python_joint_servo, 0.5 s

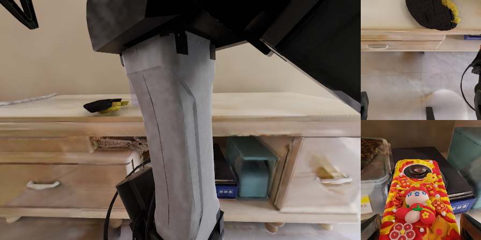R joints 53 141 45 60 65 29, 350 -12 -173, 93 -28 -25, -26 -96 8, 74. L joints 13 76 98 -84 5 12, 269 266 188, 47 2 -88, 1 -100 -2, 98. Camera 54 -6 105, 95 3 -32, 3 -100 -2
right.servo_j([0.920, 2.467, 0.789, 1.051, 1.134, 0.497])
right.gripper.move(0.074)
left.servo_j([0.234, 1.322, 1.713, -1.474, 0.088, 0.202])
left.gripper.move(0.098)

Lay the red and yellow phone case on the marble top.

right.servo_j([0.968, 2.022, 0.570, 0.438, 1.209, 0.986])
right.gripper.move(0.055)
